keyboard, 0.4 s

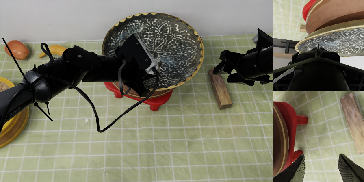R 233 549 385, -41 85 33, 85 48 -20, 44. L 38 510 366, 75 57 35, -43 1 90, 5. Camera 709, -1 86 52, 100 1 0

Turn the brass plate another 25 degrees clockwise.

R> a35 r30 w6 k3 e4 j11 x5 L> x5
